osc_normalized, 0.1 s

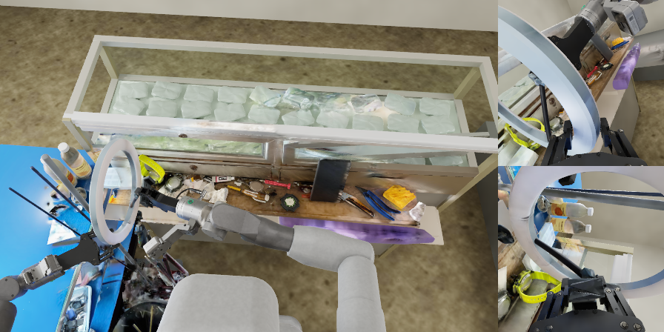R 400 279 201, 36 87 -34, 7 34 94, 34. L 288 352 160, 54 -84 -4, -80 -51 -32, 36. Camera 16 -32 1115, 47 3 -88, 6 -100 0

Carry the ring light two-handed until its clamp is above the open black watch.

[-0.001, -0.092, 0.001, 0.000, 0.000, 0.000, 1.00, -0.001, -0.089, 0.001, 0.000, 0.000, 0.000, 1.00]
